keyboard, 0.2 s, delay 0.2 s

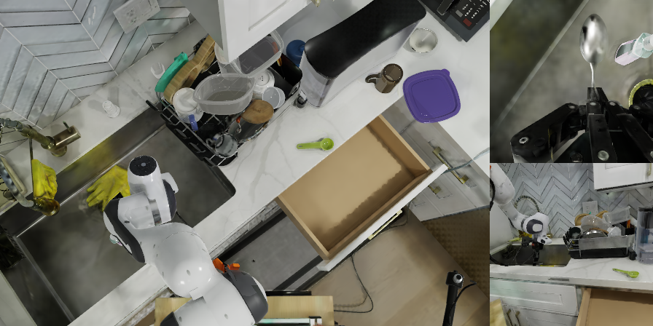R -307 1452 133, -12 94 -32, -96 -2 28, 5. Camera 1642, 0 98 21, 100 0 0

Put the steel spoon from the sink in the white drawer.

> d37 r28 w2 k1 e4 x5
